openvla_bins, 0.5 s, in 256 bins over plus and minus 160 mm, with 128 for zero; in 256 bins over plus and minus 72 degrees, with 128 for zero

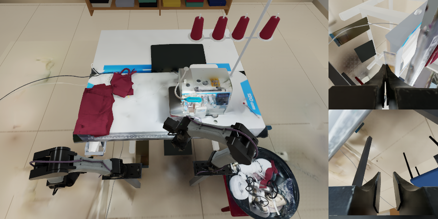R 78 213 937, 6 44 90, 79 53 -31, 24. L -447 295 1006, -3 -36 93, 8 -93 -35, 0. Camera 971, 2 -51 -86

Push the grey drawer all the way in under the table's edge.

128 128 128 128 128 128 70 131 123 134 130 130 129 0
